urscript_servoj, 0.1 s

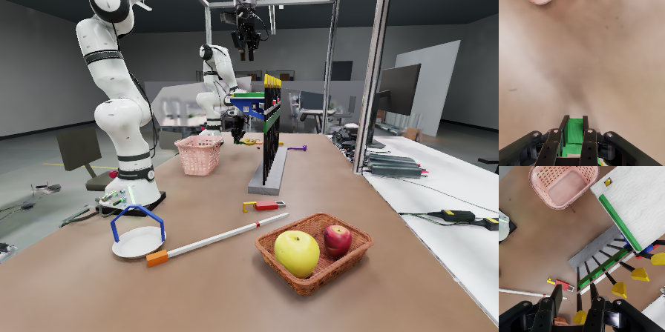R joints 6 -13 21 -92 7 82 -113, 395 -264 574, 3 4 -100, 63 78 5, 40. L joints -58 -9 12 -166 -27 157 109, 234 267 96, -12 -18 -98, -80 60 -1, 21. Camera 556 -1301 454, -14 94 -32, 99 14 0
servoj([0.0978, -0.2333, 0.3690, -1.6036, 0.1267, 1.4239, -1.9650]) # right
rq_move(139) # right
servoj([-1.0055, -0.1512, 0.2168, -2.8963, -0.4784, 2.7393, 1.9086]) # left
rq_move(194) # left

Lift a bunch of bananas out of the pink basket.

servoj([-1.0156, -0.0656, 0.2408, -2.8349, -0.5158, 2.7258, 2.0117]) # left
rq_move(254) # left
